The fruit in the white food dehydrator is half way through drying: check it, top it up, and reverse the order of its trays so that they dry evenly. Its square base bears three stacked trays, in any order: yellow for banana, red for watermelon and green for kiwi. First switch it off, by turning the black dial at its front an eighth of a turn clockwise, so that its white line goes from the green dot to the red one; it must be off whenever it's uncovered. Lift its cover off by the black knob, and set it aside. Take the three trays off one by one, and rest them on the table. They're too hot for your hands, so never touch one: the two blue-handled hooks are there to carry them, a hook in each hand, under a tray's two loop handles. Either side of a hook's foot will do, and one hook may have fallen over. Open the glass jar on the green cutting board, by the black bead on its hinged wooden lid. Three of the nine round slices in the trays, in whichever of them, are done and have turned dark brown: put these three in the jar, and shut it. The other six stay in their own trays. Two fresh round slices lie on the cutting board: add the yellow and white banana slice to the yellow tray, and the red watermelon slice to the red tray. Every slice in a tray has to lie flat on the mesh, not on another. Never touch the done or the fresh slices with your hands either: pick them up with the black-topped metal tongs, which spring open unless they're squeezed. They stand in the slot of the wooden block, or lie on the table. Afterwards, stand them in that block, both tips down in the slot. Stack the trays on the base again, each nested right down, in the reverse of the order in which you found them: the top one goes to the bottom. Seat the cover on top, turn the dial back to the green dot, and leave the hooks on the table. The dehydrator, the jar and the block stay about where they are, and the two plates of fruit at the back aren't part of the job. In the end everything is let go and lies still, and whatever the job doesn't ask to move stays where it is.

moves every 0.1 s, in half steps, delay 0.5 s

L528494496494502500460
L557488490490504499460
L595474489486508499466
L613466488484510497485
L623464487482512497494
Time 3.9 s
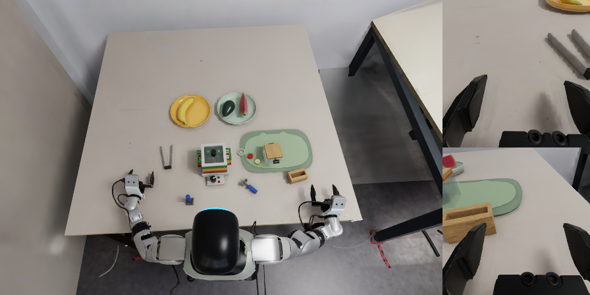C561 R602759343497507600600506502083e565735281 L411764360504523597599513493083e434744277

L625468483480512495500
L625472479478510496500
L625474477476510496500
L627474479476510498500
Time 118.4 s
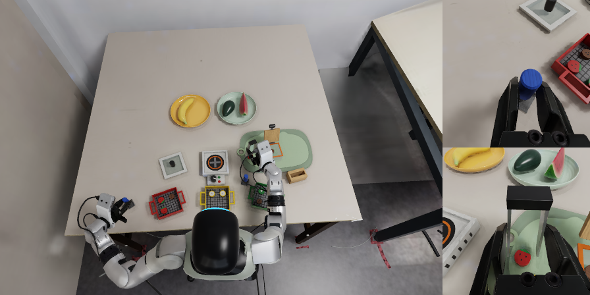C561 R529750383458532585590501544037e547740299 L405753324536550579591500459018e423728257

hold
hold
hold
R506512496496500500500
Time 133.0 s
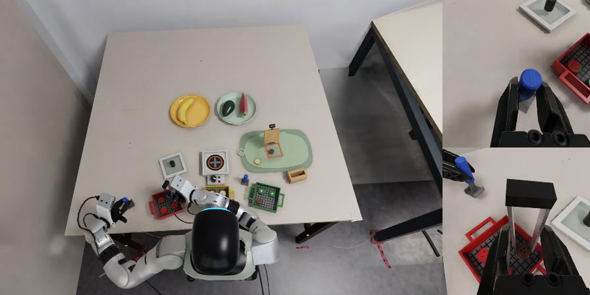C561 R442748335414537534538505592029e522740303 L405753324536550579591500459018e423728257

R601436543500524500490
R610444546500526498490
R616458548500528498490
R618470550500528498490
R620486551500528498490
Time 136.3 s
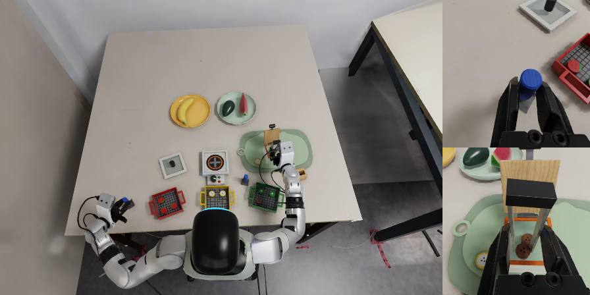C561 R553749381478537590597504522029e561733295 L405753324536550579591500459018e423728257

R510500497
R510498497
R508498499
R504498500
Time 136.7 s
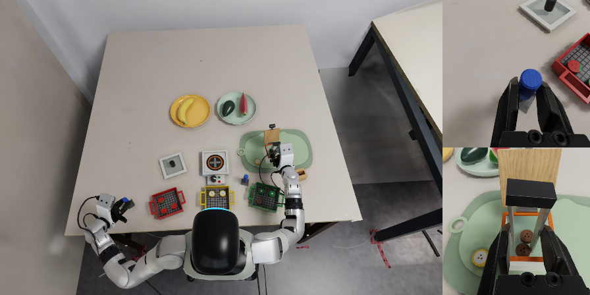C561 R554751381478536591597503522029e560734294 L405753324536550579591500459018e423728257

hold
hold
hold
hold
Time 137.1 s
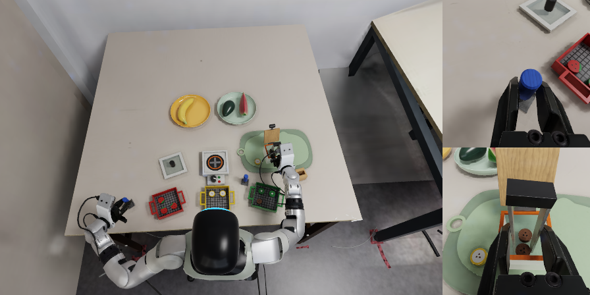C561 R554751381479537591598502522029e560734294 L405753324536550579591500459018e423728257

R500500500500500500514
R500500500500500502505
hold
R502500500500500500494
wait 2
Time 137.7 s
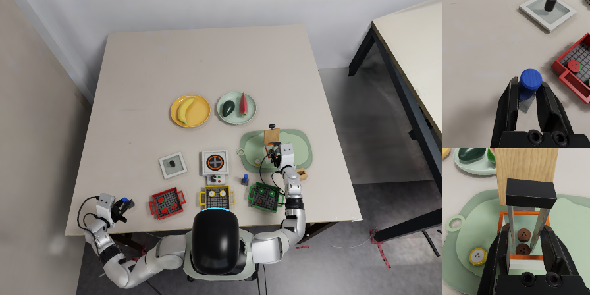C561 R555751381479537591598502522031e561734294 L405753324536550579591500459018e423728257

hold
R500500500500500500507
hold
R498478504
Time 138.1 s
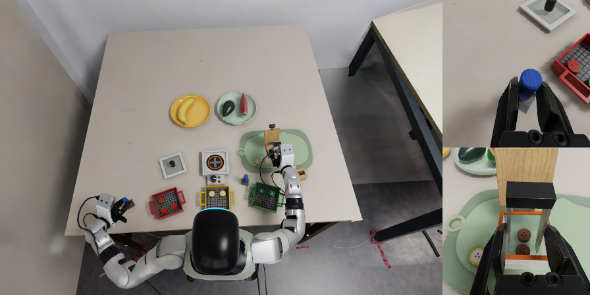C561 R555751381479537591598502522037e561734294 L405753324535550579591500459018e423728257

R499458508
R495442508
R495436508
R490438507
R490440507
R473446508
R457450509
R431442513498500502500
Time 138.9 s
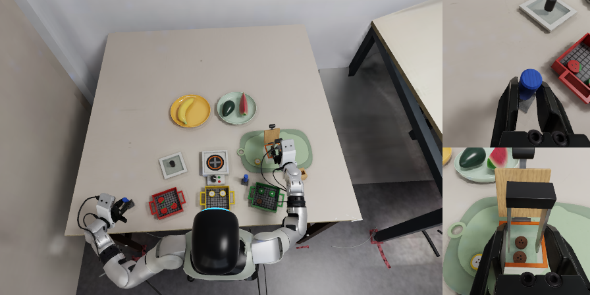C561 R555744382480537591598500522037e562731296 L405753324535550579591500459018e423728257

R413434516
R412472500496500502500
R423514484
R460566467
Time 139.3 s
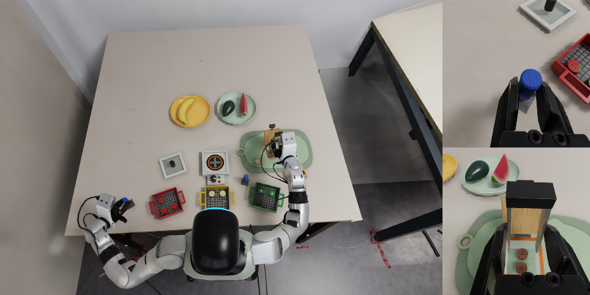C561 R553734384480537591598500521037e562727300 L405753324535550579591500459018e423728257

R489588461
R503588464
R498570470508498499500
R493554482508498499500
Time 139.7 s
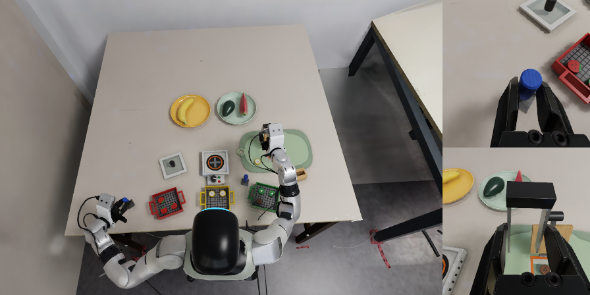C561 R539726386480537591598502521037e556726306 L405753324535550579591500459018e423728257

R491548491506496500500
R490526499
R492514499
R490504499
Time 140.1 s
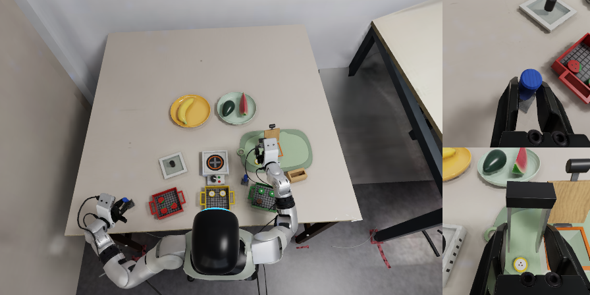C561 R538742379481539590598503519037e556736297 L405753324535550579591500459018e423728257

R490506499
R490504499
R492506499
R494504498
